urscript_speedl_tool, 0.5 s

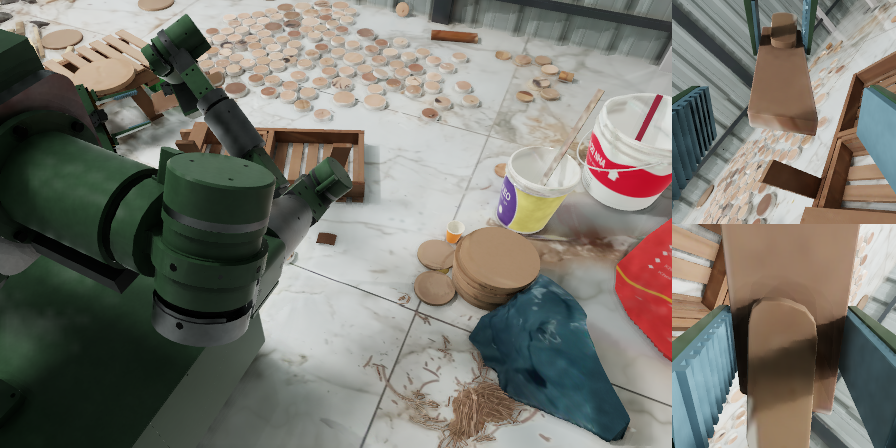R -310 611 949, -5 66 75, -38 -71 59, 41. L -431 632 894, 86 -1 52, 37 71 -60, 65. Camera 910, 0 75 66, 100 0 0

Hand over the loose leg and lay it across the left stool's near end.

speedl(in_tool([0.000, 0.000, 0.000, 0.00, 0.00, 0.00]), a=5) # right
rq_move(255) # right
speedl(in_tool([0.002, -0.012, 0.102, 0.01, 0.01, -0.01]), a=5) # left
rq_move(81) # left
